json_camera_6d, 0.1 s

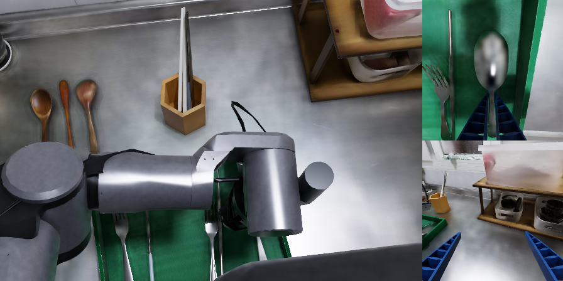R 422 53 654, -47 -73 50, 88 -46 16, 101. L 80 146 808, 0 31 95, 98 -20 7, 9. Camera 841, 0 -32 -95
{"right": {"position": [0.422, 0.053, 0.654], "rotation": [-0.115, -0.514, -0.850, 0.876, -0.456, 0.158], "gripper": 0.101}, "left": {"position": [0.080, 0.146, 0.808], "rotation": [-0.212, -0.928, 0.305, 0.977, -0.202, 0.066], "gripper": 0.009}}

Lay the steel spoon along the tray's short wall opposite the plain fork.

{"right": {"position": [0.422, 0.053, 0.654], "rotation": [-0.115, -0.514, -0.850, 0.876, -0.456, 0.158], "gripper": 0.101}, "left": {"position": [0.080, 0.149, 0.812], "rotation": [-0.212, -0.928, 0.306, 0.977, -0.202, 0.065], "gripper": 0.021}}
